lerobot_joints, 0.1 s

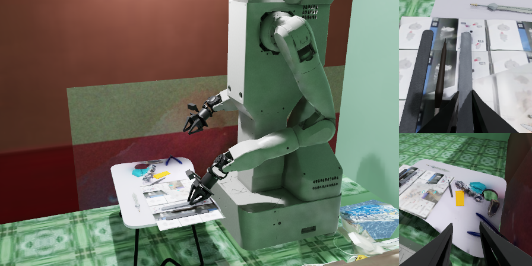R joints 51 1 -18 124 4 -10 36, 270 -272 177, 80 31 -51, 36 -93 0, 39. L joints -28 2 -10 -100 5 28 -12, 389 145 19, 69 0 -72, 1 -100 1, 18. Camera 894 1714 926, -31 -89 -34, -94 33 0
{"right_j1.pos": 50.6, "right_j2.pos": 1.5, "right_j3.pos": -18.3, "right_j4.pos": 124.1, "right_j5.pos": 4.5, "right_j6.pos": -10.1, "right_j7.pos": 36.1, "right_grip.pos": 44, "left_j1.pos": -27.6, "left_j2.pos": 1.5, "left_j3.pos": -10.5, "left_j4.pos": -99.9, "left_j5.pos": 5.5, "left_j6.pos": 27.6, "left_j7.pos": -11.7, "left_grip.pos": 20}

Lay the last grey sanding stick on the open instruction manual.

{"right_j1.pos": 51.0, "right_j2.pos": 0.8, "right_j3.pos": -17.7, "right_j4.pos": 124.5, "right_j5.pos": 3.8, "right_j6.pos": -10.3, "right_j7.pos": 34.4, "right_grip.pos": 45, "left_j1.pos": -27.4, "left_j2.pos": 2.1, "left_j3.pos": -10.3, "left_j4.pos": -99.3, "left_j5.pos": 5.1, "left_j6.pos": 26.4, "left_j7.pos": -11.6, "left_grip.pos": 14}
